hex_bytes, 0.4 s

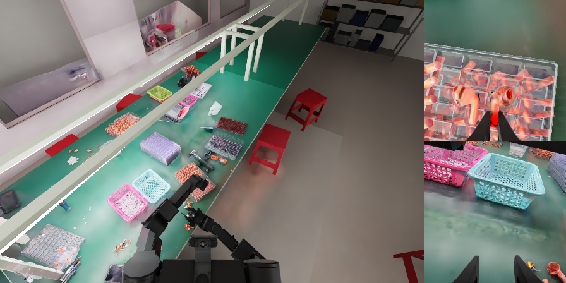R -153 1142 451, -84 18 51, 47 -21 86, 27. L -35 1167 652, 33 86 38, 75 0 -66, 6. Camera 1215, 1 75 66, 100 -1 0

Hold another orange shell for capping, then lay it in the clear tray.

800800800800800800B967FE80D8047F381A7F6FB7
